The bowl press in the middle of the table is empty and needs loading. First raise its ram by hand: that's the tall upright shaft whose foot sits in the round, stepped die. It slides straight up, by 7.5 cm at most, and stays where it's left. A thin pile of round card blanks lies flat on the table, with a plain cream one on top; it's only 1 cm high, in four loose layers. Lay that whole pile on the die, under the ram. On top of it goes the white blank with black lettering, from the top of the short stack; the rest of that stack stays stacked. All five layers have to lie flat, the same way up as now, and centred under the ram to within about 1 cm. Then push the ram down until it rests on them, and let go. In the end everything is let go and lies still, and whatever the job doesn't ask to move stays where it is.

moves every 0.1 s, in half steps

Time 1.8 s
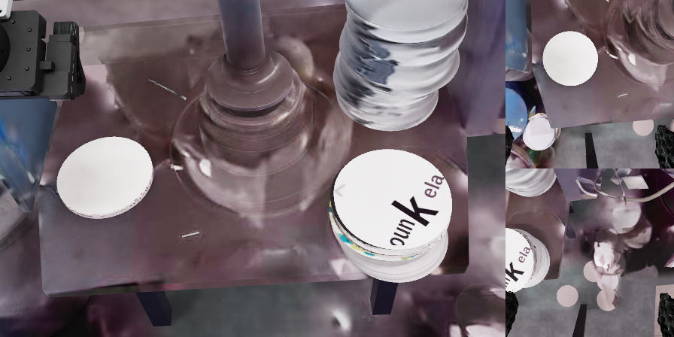C554 R574605342504588548600500492094 L439607352506589545600497493094

R463504522510484507500 L497526518498480492489
R425508547523468513500 L494552536493460486489
R392508567533454520500 L491572553491442481484
R376494576546448525500 L490574565493432480489
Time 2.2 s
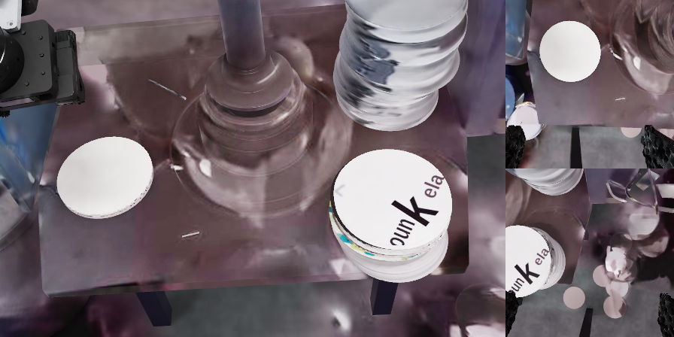C554 R564612347492586550600506506094 L438616355504591540599490511076

R377478580552446527500 L488574571497428480484
R373472584556446529500 L488572571499426480489
R371468586556444529500 L487570573499424480484
R369468584558442528500 L489570573499424478489
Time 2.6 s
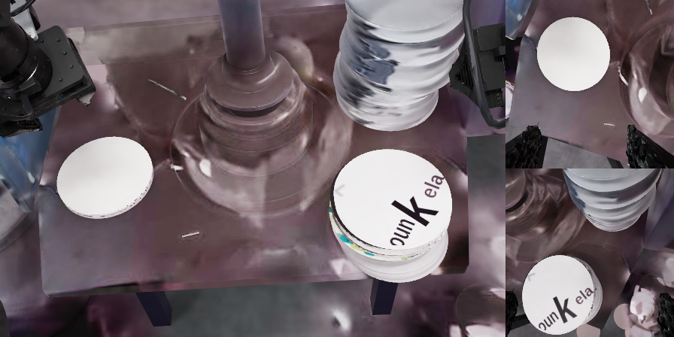C554 R546615358468574560594515532094 L438629364500594535588483545055

R369464584558440528500 L489572573497424478484
R367466584558440528500 L490574569495424478489
R367470586556438531500 L490576567495424480483
R367474582554438531500 L492576565495424480488
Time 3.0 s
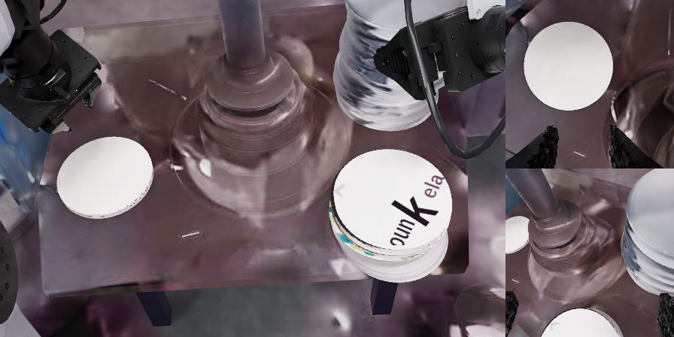C554 R528616370444556561580518558094 L437642374499595530563478574033

R369470580556438531500 L492576563495426480484
R366468574558438530500 L492576563495426480489
R368466568558436530500 L490574565495426480484
R368466562558436530500 L488568569495424480489
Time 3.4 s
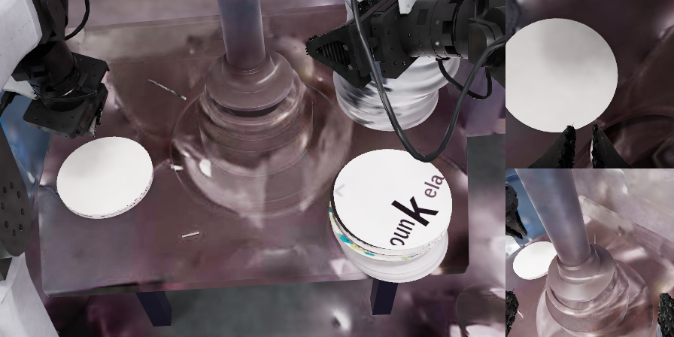C554 R509620383422537551559515579094 L436656382499598522531480593011

R381460552550440527500 L488560571497428482486
R394442543548444525500 L490558569499432482492
R410428530541450521491 L493550555499452488500
R421434519533452518491 L495542544501470492500
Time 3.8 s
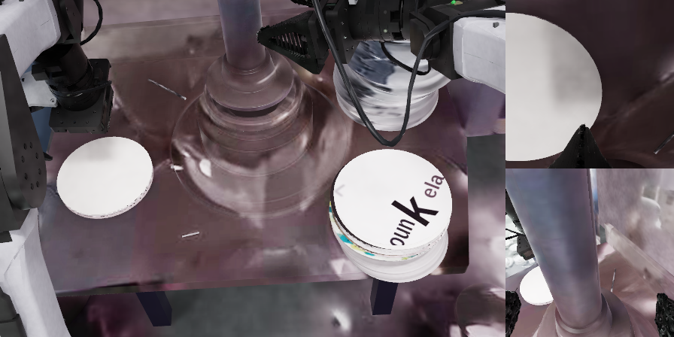C554 R494619391410522536539508592088 L436667392499598519503481598000

R427452513523454515490 L496520530502482496500
R428468508517456511494 L497506520504490498500
R448480499510466507500 L497496514504494498500
R469488488506476506500 L497496512
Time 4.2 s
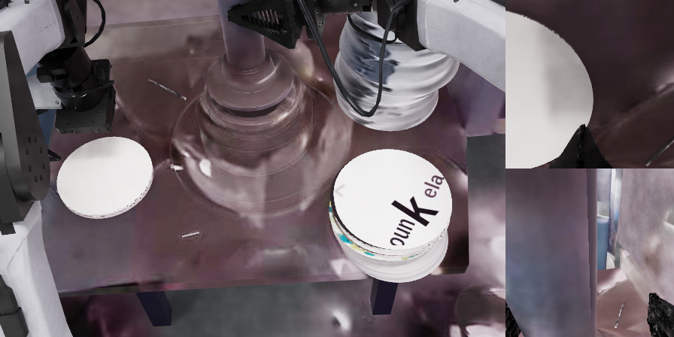C554 R485615395404515523524502597081 L435669394499598520498480598000

R485492485502484504500 L499498508
R491492487500488504500 L498498506
R491492491502488502500 L498498504
R491494491502490502500
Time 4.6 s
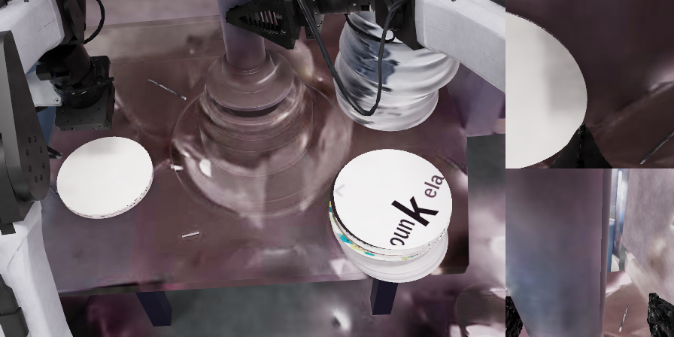C554 R485615394403514520521501598081 L435668395499598521497479598000

R494494492500492502500
R496502494 L500506496
R496504496 L500504496
R498504500
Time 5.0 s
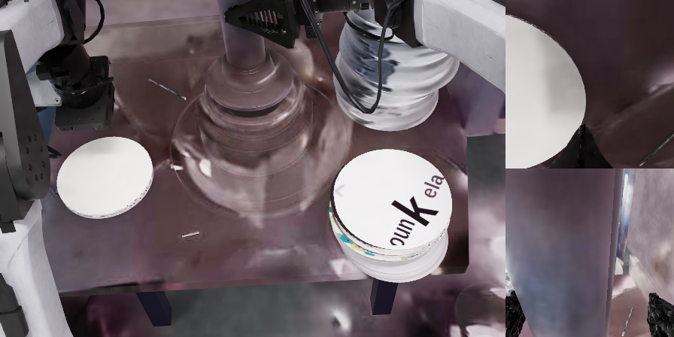C554 R484614393402514517518502598081 L435668395499598521497479598000

R498500500
hold
hold
R500500500500500500460
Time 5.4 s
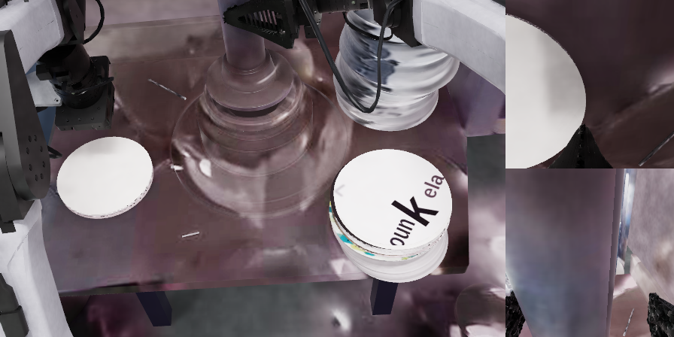C554 R484614393402514517517502598071 L435668395499598521497479598000

R500500500500500500460
R500500500500500500460
R507500516504510498460
R507500516504510498460
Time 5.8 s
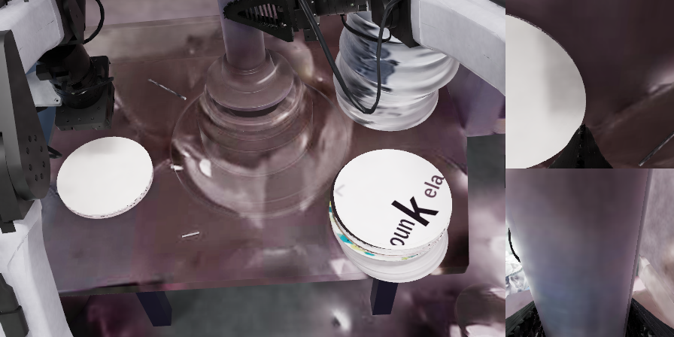C554 R483614391402513513513503599047 L435668395499598521497479598000

R505500514502508498460
R505480514502508498490
R505460512502508498490
R503440512504508498490
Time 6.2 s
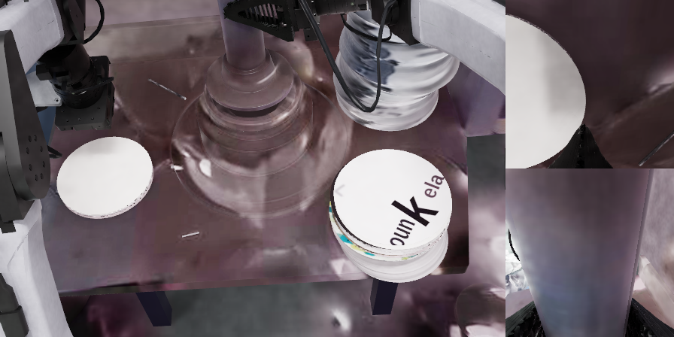C554 R483614391402514512513503599047 L435668395499598521497479598000

R503422512502508500490
R503402512504508502490
R503382512504510504490
R503366512504510506490
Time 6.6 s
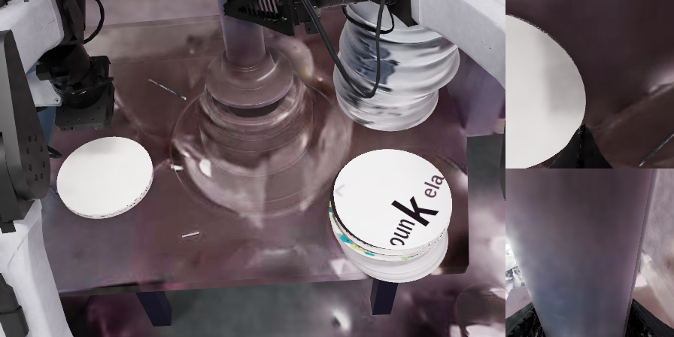C554 R483612391402518511511503599047 L435668395499598521497479598000

R503352512504510508490
R503344512505512510490
R501342512505512512490
R501344512505512512490
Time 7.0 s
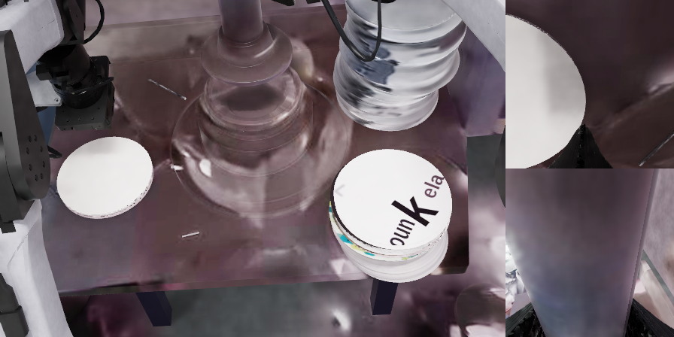C554 R483602391402519510511503599047 L435668395499598521497479598000

R501350514505512512490
R501376514505512512490
R500500500500500500490
R500500500
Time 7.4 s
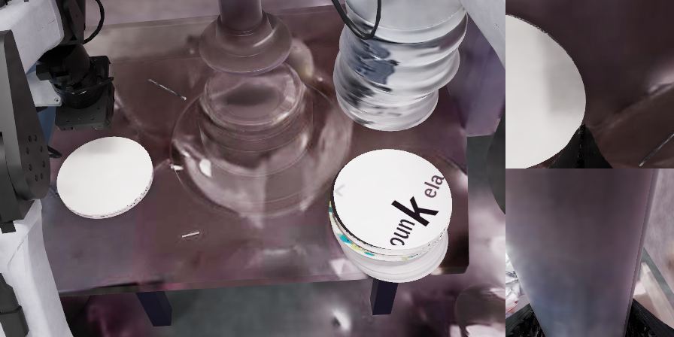C554 R483599391403521509510504599047 L435668395499598521497479598000

R500508500
R500506500
R500490502
R500474502
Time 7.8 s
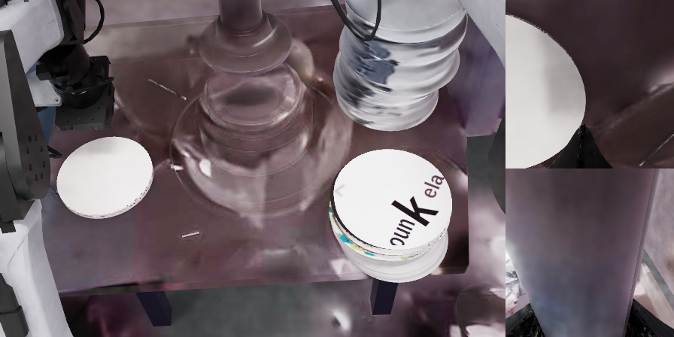C554 R483599391403521509510503599047 L435668395499598521497479598000

R500456502
R500440500
R500424500
R500408500500504508490
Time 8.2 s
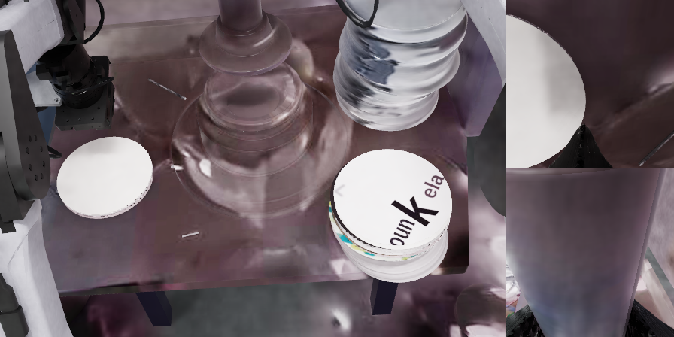C554 R483599391403525507508503600047 L435668395499598521497479598000

R500392502501506510490
R500376502501508512490
R500378500503508516490
R500378500507508520490
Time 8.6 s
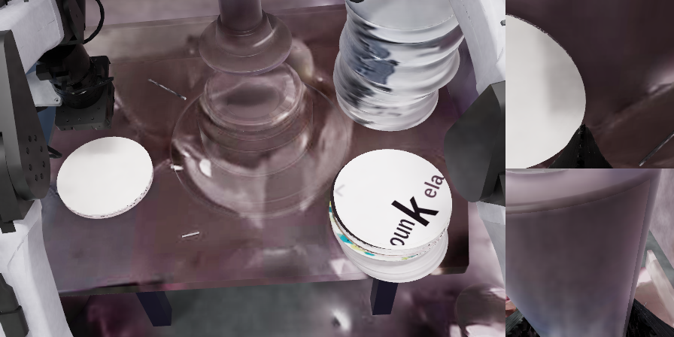C554 R483599391405530505508507599048 L435668395499598521497479598000

R500500500500500500490
R500500500
R500508500
R500506500
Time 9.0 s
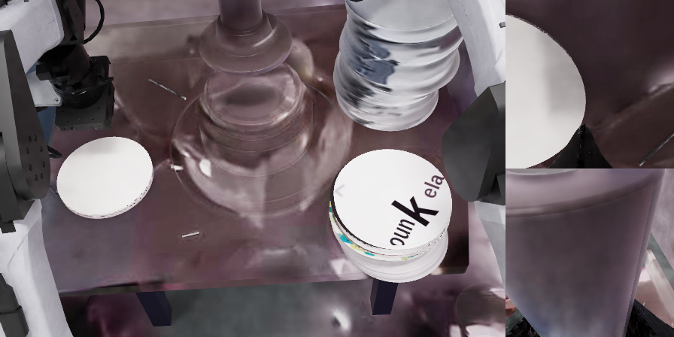C554 R483599391405530506508506599048 L435668395499598521497479598000

R500508500
R500506500
R500506500
R500488500
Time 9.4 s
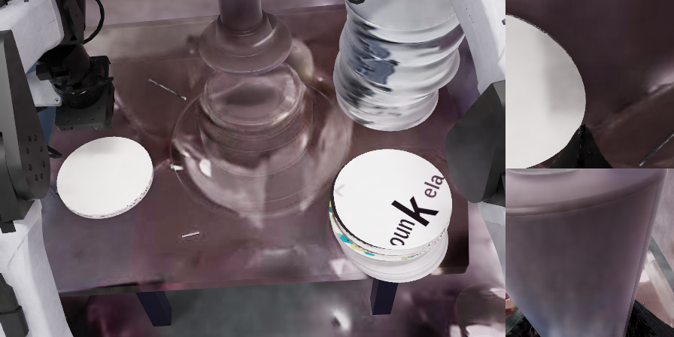C554 R483599391405530506508506600048 L435668395499598521497479598000

R500468500
R500452498499506508490
R500454498499506508490
R500454498499506508490
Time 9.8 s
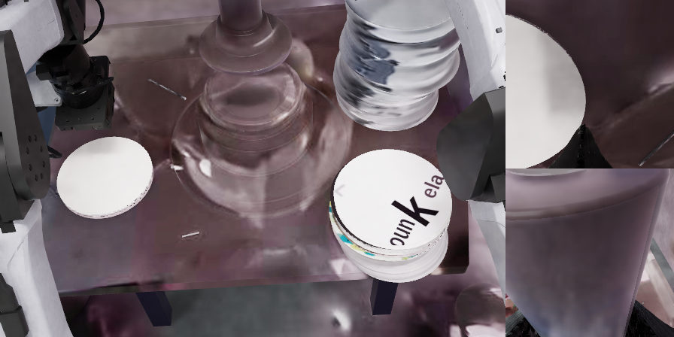C554 R483599391405531506508506600048 L435668395499598521497479598000

R500454498499506508490
R500454498499504508490
R500454498499504510490
R500454498499504510490
R500454498499504510490
R500454498499504510490
R500454498499504510490
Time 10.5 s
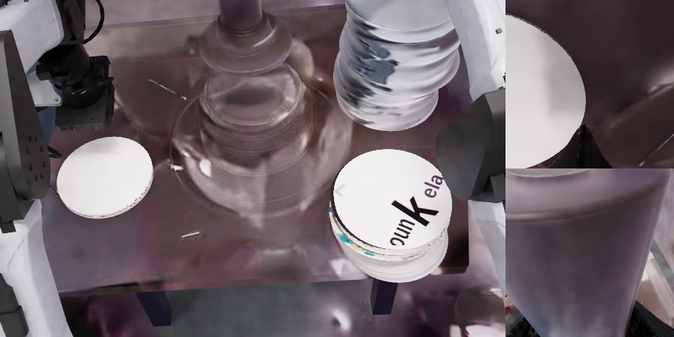C554 R483599391405532506508505600047 L435668395499598521497479598000

R500454498499504510490
R500454498499504510490
R500454498499504510490
R500454498499504510490
R500454498499504510490
R500500500500500500490
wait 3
R500498500500500500526 L499516516
R500498500500500500526 L498532530
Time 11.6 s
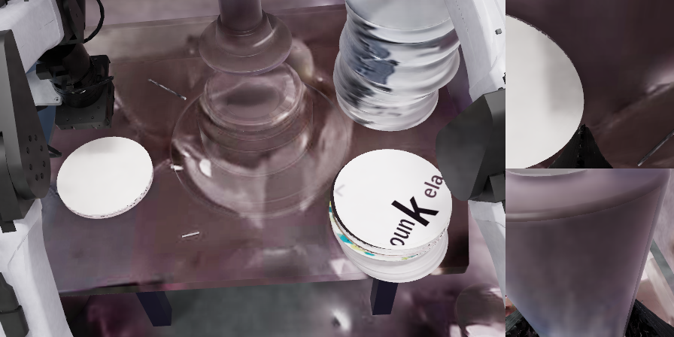C554 R483599391406532507509505599060 L435669396499598521497479598000

R520494497500504498526 L498546536
R515492491500510508500 L501540520
R515494485501510510500 L501522512
R530478474511522517500 L501518520
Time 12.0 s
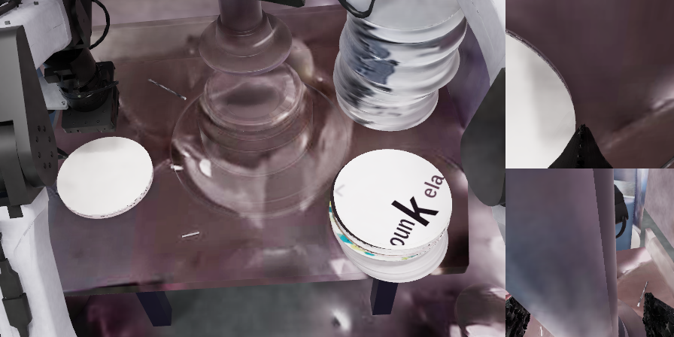C554 R486608391407536509516515598075 L435674399500598519497481598000

R538442472532532524500 L501528520
R545416475542538529500 L501540516
R538412472536540532500 L502542506
R538426468524542531500 L502538498
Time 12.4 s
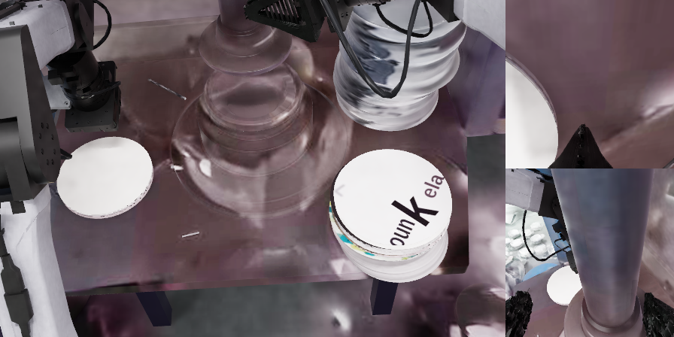C554 R492608384409528529533511594075 L435677401499598521497479598000

R523452448498540532492 L503532480
R510472429480536531492 L504528468
R497484414468534534490 L503520460
R486490403462532534494 L503510456
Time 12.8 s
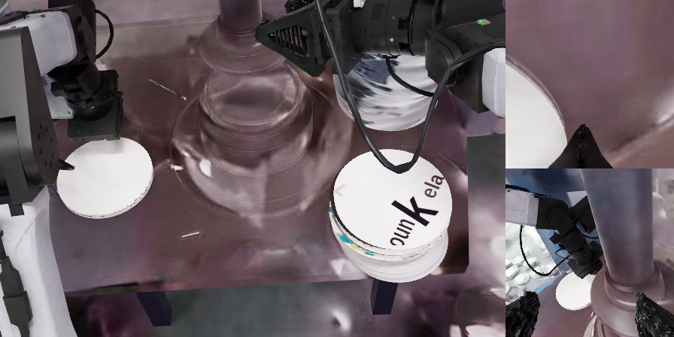C554 R494611374413524544549529582064 L435679400499597523497477597000

R484496401458532535492 L503510448
R488500407456534535494 L502510442494500500500
R489508413454536535491 L502510438492500500500
R487516419454536535494 L502510436492500500500
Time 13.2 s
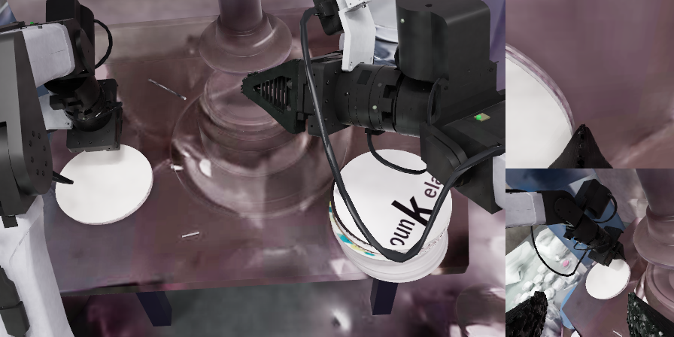C554 R490616357417526550555555563054 L435679395499597525497475597000

R479524425454536535493 L502510434490500499500
R476528431454538535495 L502510434490500499500
R462538438460534537500 L502508436492500499500
R454544443468532538500 L504508434492500500500
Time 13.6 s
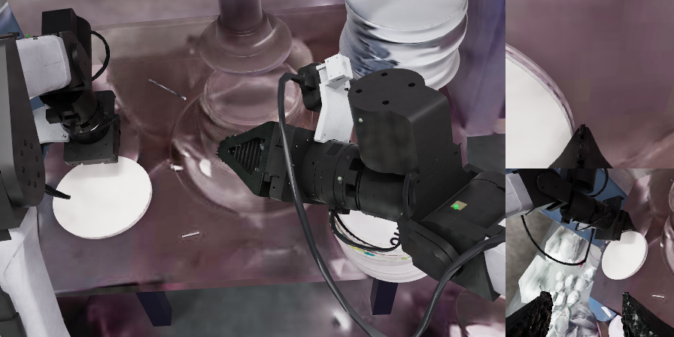C554 R483627343421531553555575538048 L435679390500597524496476597000

R443552455473530542500 L504508434492502500500
R432552466477530544500 L504508436492502500500
R424554477477532544500 L502508436492502500500
R420550477477532546500 L502508436492502500500
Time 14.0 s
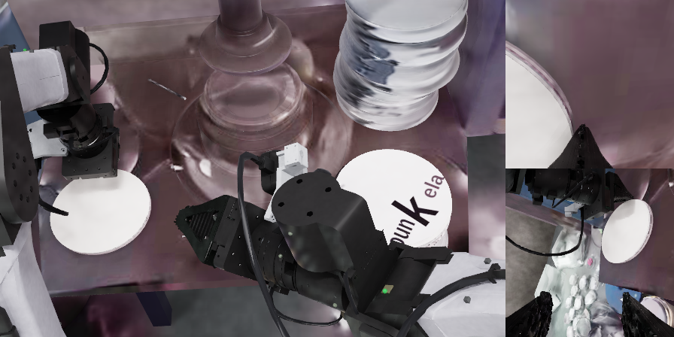C554 R469643334424533556550585517048 L435679384500597524496476597000

R421540479479532549500 L502508436492502500500
R423538479479532553500 L502508436494502500500
R421534479479530553500 L502508436494502500500
R413524479477530556500 L502508436494502500500
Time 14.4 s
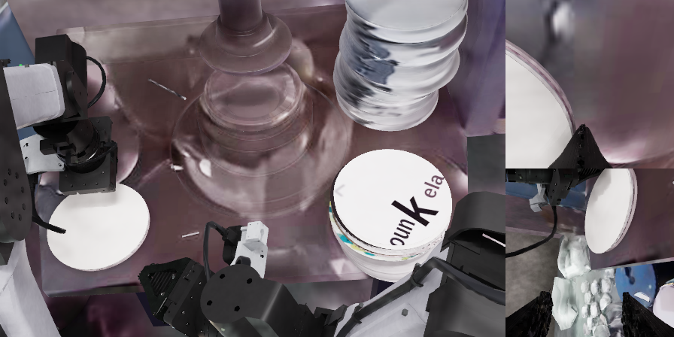C554 R456662328428534560541591498048 L435679378500597524495476597000

R415510483482528557500 L502508436494504500500
R423510485483526553500 L504508438494504500500
R458510495489518541500 L504508436494504500500
R482508503496514528500 L504508438494504500500
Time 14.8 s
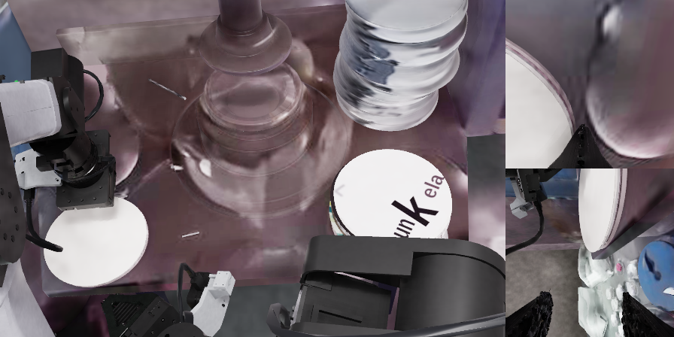C554 R445670324429528564525596486048 L435679372499597524495476597000

R499490508499508522500 L504508438494504500500
R496478506503506518500 L502508438494504500500
R496472504503502514500 L502506438494504500500
R496476502503502512500 L504506438494504500500
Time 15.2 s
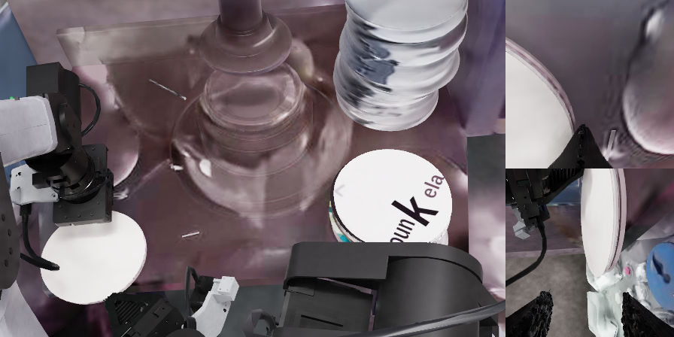C554 R445670325429525566520597485048 L435679366499597523494477597000

R498482502502500508500 L504504462494504500500
R498482500502500508500 L503500486494506500500
R498486500 L502482498494506500500
R500492500 L502462502494504500500
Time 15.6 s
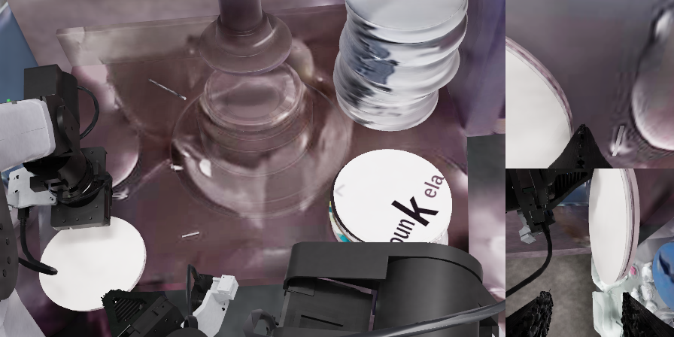C554 R444668325429522567517598486048 L435678366499597523494477597000

R500496500 L504444502500508500514
L508434496502512500506
L515412481516522495506
L521380477534532492500
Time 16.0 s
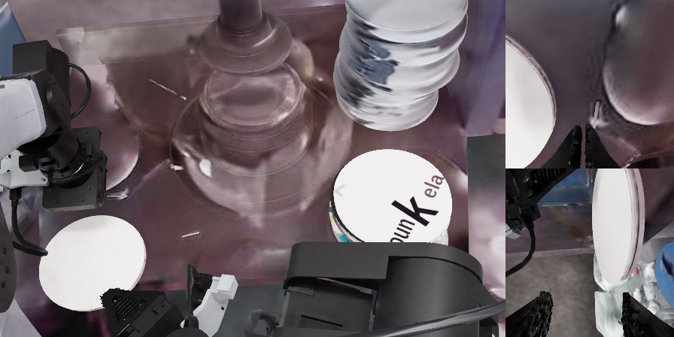C554 R444668325429521567516598486048 L436668367502596528498473596008

L524362474545540489510
L528368470547546487507
L536386464543550487511
L540398461541552487508
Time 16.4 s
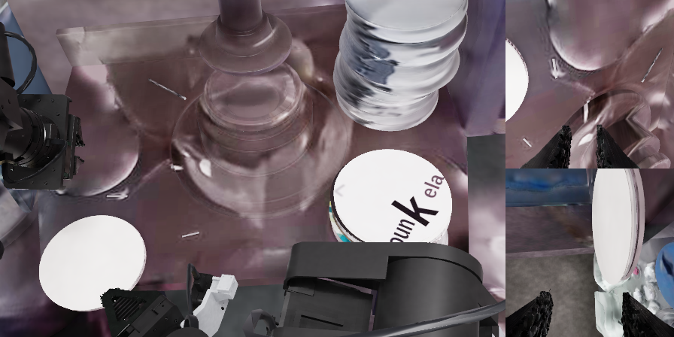C554 R444668325429521567516598486048 L437645365513585551511448585021

L544392465545552487511
L546382469549552487508
L546372473551554487511
L547360477555554487508
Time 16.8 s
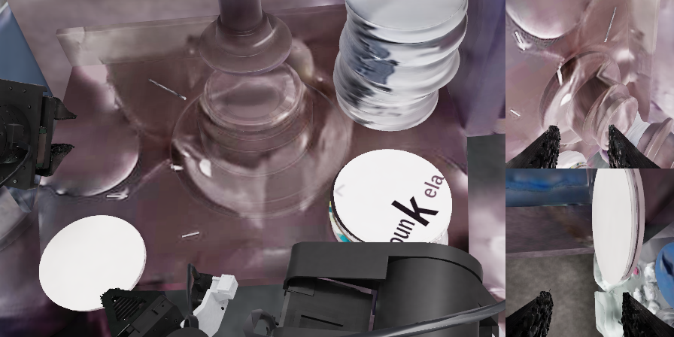C554 R444668325429521567516598486048 L440629361530571564521430568036

L541394483544544491500
L537436486530532496500
L533468486518522499500
L523478489512514501500
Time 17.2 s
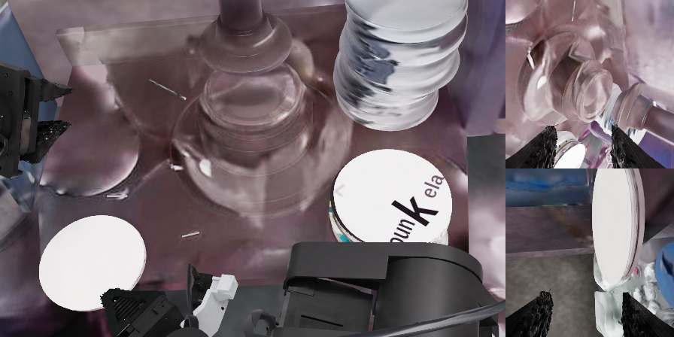C554 R444668325429521567516598486048 L442621360540562567525422557038

L517480491512512501500
L515480491512510501500
L512482493510508501500
L508490496506504502500
